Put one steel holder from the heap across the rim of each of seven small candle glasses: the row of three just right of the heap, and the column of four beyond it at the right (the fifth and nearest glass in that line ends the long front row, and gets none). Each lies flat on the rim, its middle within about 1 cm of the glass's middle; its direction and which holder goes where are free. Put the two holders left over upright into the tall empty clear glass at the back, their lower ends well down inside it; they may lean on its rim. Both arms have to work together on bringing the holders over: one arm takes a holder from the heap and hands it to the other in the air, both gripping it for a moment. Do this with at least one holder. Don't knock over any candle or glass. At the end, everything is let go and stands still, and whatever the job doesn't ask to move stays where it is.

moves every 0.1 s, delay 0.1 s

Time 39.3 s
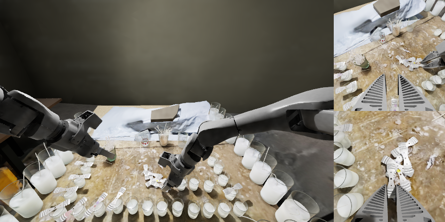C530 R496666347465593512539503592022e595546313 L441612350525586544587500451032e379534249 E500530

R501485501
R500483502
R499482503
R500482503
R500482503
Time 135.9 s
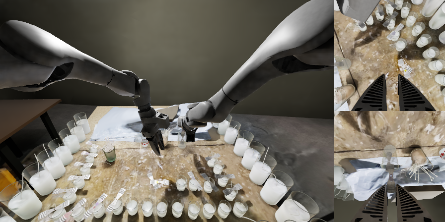C530 R528625418497567574400498497022e575504317 L493632374526596489459500409032e444502317 E500530

R501515500e504517504
R501510500
R500509501
R500511502
R500514501
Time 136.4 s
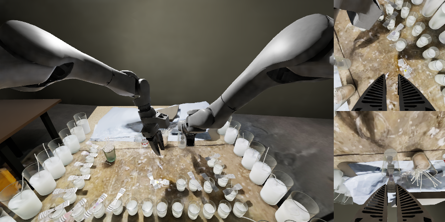C530 R528632418497567574400499497022e576511319 L493632374526596489459500409032e444502317 E500530

R500515500
R501515501
R501515501
R501509501
R501507500
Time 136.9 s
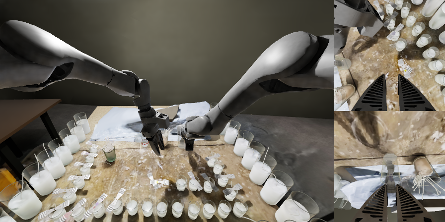C530 R528638418497567574400498497022e575516320 L493632374526596489459500409032e444502317 E500530

R501506501e504510501
R501505501e505510500
R502504501
R501502500500501500514
R500501500500500500510
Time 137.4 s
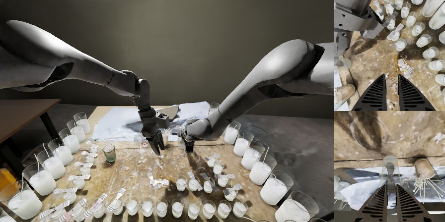C530 R528641418497567574400499497025e576519320 L493632374526596489459500409032e444502317 E500530

R499499500501500500505
hold
hold
hold
R500495501
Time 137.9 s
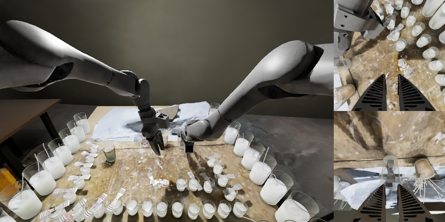C530 R528640418497567575400499498032e576519320 L493632374526596489459500409032e444502317 E500530

R500490501
R500488496
R500487491
R500487491
R500486492
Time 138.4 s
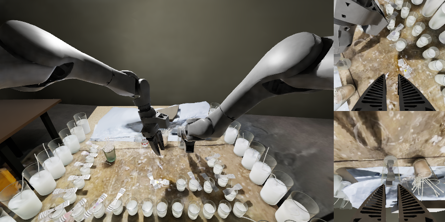C530 R528637415497567574400499497032e577515320 L493632374526596489459500409032e444502317 E500530

R500486491
R500489494
R500493499
R501495502
R501496502
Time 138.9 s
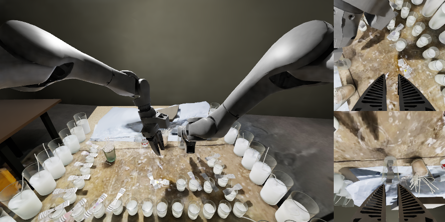C530 R528634412497567574400499497032e578512319 L493632374526596489459500409032e444502317 E500530

R500497502
R500497502
R501497502
R500497502
hold
hold
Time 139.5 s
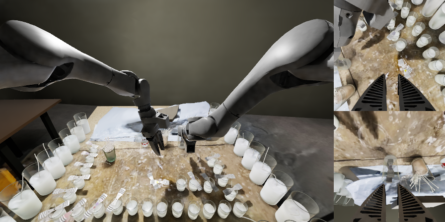C530 R528633412497567575400499497032e578512319 L493632374526596489459500409032e443502316 E500530

hold
L495500502500498500500e496499499
L480497507501493499500e484495497
L461493513502485498500e469489492
L444490515502479497500e455485486
L436489512502475496500e446485479
L434490505502472495500e439486471
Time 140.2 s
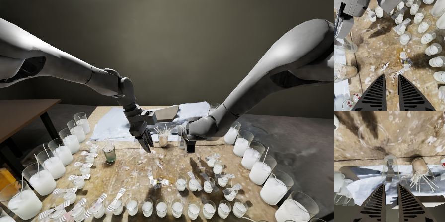C530 R528633412497567575400499497032e578512319 L474629378532595499484504401032e427498310 E500530

L438491496502471493500e437489463
L447493488501472491500e439495458
L461495482500474490500e445501456
L475498479499477490500e453506458
L487499479499482491500e463509463
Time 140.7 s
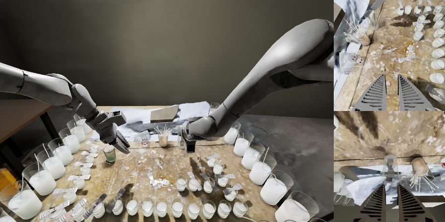C530 R528633412497567575400499497032e578512319 L451628370542589516531503405032e401496293 E500530

L495499483499487493500e473510471
L499498490499492496500e484507482
L499500496499497498500e494503492
L498501499
hold
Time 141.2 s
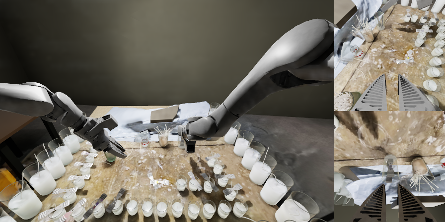C530 R528633412497567575400499497032e578512319 L450627366546586521542499409032e392499283 E500530

hold
hold
R500502498499501502500e502501500
R497508493497504505500e504506500
R494517486493510510500e506513501
R492527477490514514500e508520502
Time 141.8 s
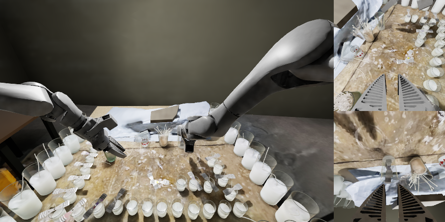C530 R526635410497569572400491504032e579514319 L450627366546586521542499409032e392499283 E500530

R490532471487518517500e511525501
R488535465484522520500e513530500
R488536460482525522500e515533498
R487536455480527522500e516535497
R485533452479528522500e516536495
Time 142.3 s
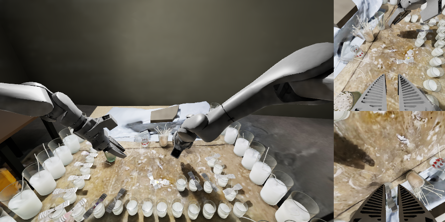C530 R517648394494584554416466543032e584526319 L450627366546586521542499409032e392499283 E500530

R485529450477529522500e517535492
R484523450476529522500e518533490
R484516453476528521500e518532489
R484509456477526519500e518529487
R486504461478524517500e517526487
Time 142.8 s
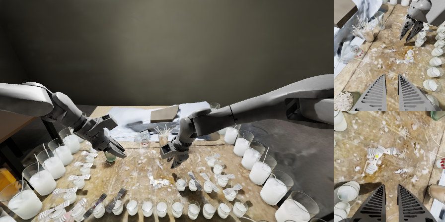C530 R503655368475595520470472591032e593542314 L450627366546586521542499409032e392499283 E500530

R488499467480521515500e515523487
R490496474483518513500e514519488
R493496479486515511500e512515489
R496497485489511508500e509511491
R499499491493506504500e505507495
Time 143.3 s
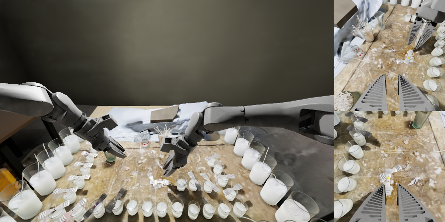C530 R497650357458591505500494600032e599550310 L450627366546586521542499409032e392499283 E500530

R500502495497502501500e502504498
R500503496
R500502497
R500502497
R500502497
R500501498
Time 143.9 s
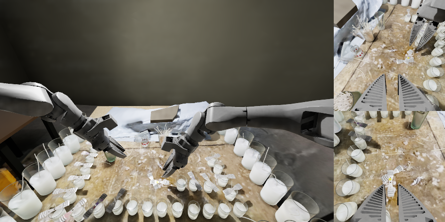C530 R497650355456590503504498600032e600551309 L450627366546586521542499409032e392499283 E500530

hold
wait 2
R501506500
R501512500
R500516500
R501517500
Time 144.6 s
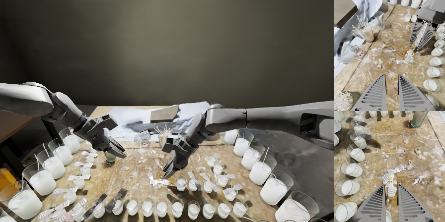C530 R497652355456590502504499600032e600553308 L450627366546586521542499409032e392499283 E500530

R501516500
R501516501
R501517501
R501517501
R500517500
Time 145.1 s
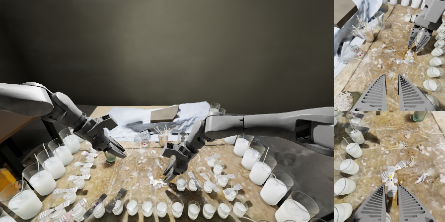C530 R497660355456590502504499600032e599556307 L450627366546586521542499409032e392499283 E500530

R500517500
R501513500
R501509500
R500506501
R500505501
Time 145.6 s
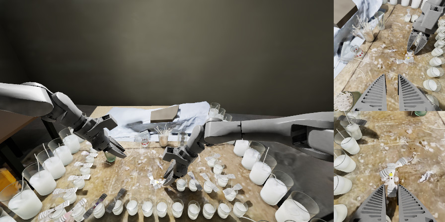C530 R497665355456590502504500600032e598559307 L450627366546586521542499409032e392499283 E500530

R500504501
R500504501
R500504501
R501504501
R501504501
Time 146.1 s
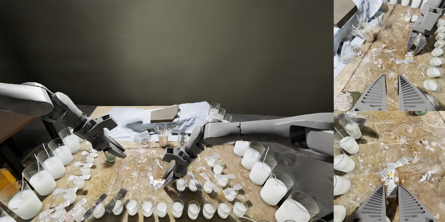C530 R497666355456590502504500600032e597559307 L450627366546586521542499409032e392499283 E500530

R500503501
R500503501501500499495
R501503501501500499495
R501503500500499499495
R501502499500499499495
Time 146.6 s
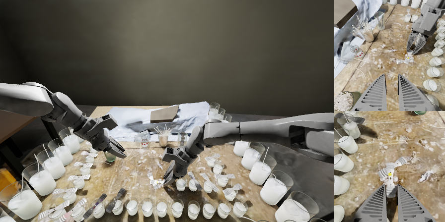C530 R497666356456590503504499600027e597560307 L450627366546586521542499409032e392499283 E500530

R501502498500499500495
R501502498500500500495
R501502499500500500495
R500502499500500500495
R501502499500500500495
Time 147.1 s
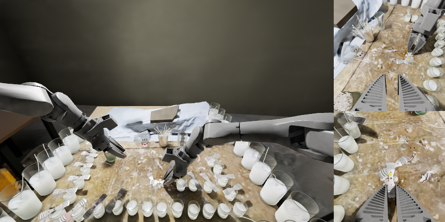C530 R497667355456590503504499600020e597560307 L450627366546586521542499409032e392499283 E500530

R501502500500500500495
R501502499500500500495
R501499499500500499495
R501496499500500499495
R501490500500500500495
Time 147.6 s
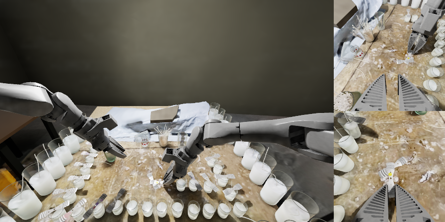C530 R497667355457590503504499600018e597559307 L450627366546586521542499409032e392499283 E500530

R500485502500500500509
R500483503
R498481504
R498483504
R499483504
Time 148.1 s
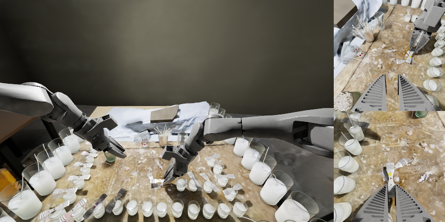C530 R498661354457590502504499600018e598556308 L450627366546586521542499409032e392499283 E500530

R499482503
R498480504
R499480504
R499483504
R499490504
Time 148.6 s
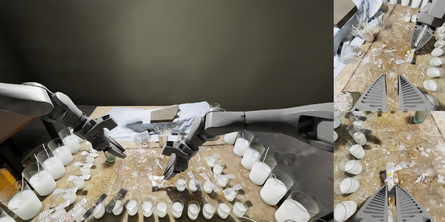C530 R498654354457590502504499600018e599553308 L450627366546586521542499409032e392499283 E500530

R498494504
R498495503
R498495503
R498495503
R498495503
R499497502
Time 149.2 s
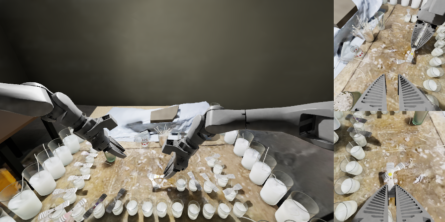C530 R498653355457590502504499600018e599552308 L450627366546586521542499409032e392499283 E500530

R500498501
R500499501
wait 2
R504499505e503500499
R516498516500501502500e509497495
R534495531502502503500e518493491
